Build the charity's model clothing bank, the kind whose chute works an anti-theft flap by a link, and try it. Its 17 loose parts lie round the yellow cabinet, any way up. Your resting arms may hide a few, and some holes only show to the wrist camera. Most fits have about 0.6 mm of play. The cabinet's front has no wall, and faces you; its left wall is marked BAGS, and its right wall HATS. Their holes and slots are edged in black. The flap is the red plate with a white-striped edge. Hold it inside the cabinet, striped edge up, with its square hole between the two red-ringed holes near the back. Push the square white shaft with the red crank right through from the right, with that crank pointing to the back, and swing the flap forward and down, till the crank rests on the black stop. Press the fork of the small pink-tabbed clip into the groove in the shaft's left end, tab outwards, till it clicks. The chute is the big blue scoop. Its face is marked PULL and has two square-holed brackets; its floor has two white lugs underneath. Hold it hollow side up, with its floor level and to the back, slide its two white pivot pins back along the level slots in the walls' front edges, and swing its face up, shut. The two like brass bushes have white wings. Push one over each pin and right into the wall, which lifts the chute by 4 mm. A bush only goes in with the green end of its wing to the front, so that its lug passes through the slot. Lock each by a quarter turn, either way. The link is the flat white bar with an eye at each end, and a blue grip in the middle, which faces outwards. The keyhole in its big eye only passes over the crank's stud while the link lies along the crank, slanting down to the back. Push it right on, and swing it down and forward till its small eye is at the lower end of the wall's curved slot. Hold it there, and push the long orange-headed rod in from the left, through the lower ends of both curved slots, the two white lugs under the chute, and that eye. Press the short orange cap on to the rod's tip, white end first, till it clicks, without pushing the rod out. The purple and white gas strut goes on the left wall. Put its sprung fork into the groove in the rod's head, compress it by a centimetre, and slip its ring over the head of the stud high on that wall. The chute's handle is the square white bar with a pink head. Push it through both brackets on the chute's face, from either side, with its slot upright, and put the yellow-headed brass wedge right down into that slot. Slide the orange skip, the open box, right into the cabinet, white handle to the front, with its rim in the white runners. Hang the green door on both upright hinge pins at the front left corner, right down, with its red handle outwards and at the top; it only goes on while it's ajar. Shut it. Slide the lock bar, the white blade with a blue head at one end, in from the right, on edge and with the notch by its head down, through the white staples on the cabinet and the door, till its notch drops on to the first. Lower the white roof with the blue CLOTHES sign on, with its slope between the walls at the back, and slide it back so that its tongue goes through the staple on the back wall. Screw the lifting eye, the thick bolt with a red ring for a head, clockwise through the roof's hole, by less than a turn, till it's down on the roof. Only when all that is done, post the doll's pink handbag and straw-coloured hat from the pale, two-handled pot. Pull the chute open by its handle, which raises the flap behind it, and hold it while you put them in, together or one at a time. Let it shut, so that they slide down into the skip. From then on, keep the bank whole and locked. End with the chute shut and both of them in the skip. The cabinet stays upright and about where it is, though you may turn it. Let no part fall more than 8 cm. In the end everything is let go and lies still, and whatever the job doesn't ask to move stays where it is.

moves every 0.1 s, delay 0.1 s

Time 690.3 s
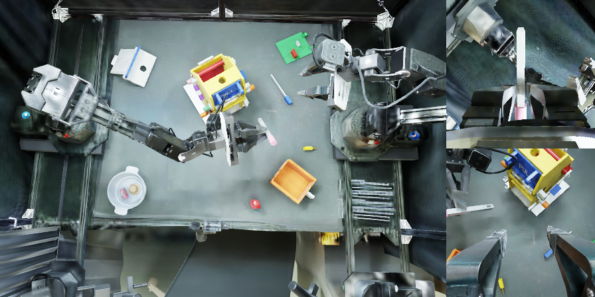C580 R543683322431571511517502599040 L530705298596506526514573433009

R479536471508512489500 L478570495499497510492
R476543461511512488500 L475571498500497511492
R474547459513513488500 L473570499501497511492
R474547459513513489500 L476558501502498509492
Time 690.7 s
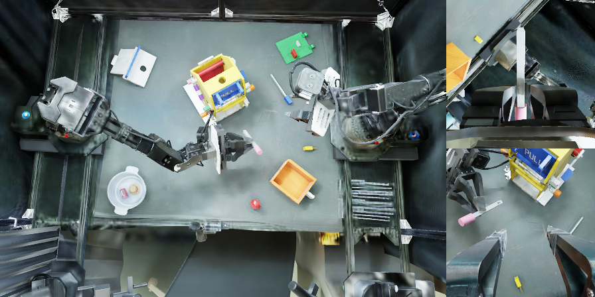C580 R538693311441577523532497595040 L522729297594518530507572431009

R474545457512513491500 L479547502502498508492
R473541455512513492500 L487527501502499505492
R473540453511514492500 L492513501
R474540455511515492500 L496505500
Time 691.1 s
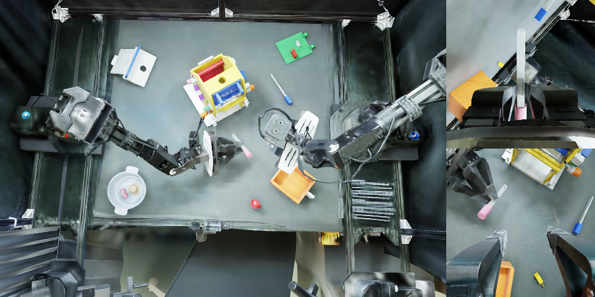C580 R530709296456581540547483586040 L516743297591525532503574432009

R475539457511516492500 L497503500
R480533469510513493500 L498503500
R484528480509511494500 L497503500
R488522494506506497500 L497503500
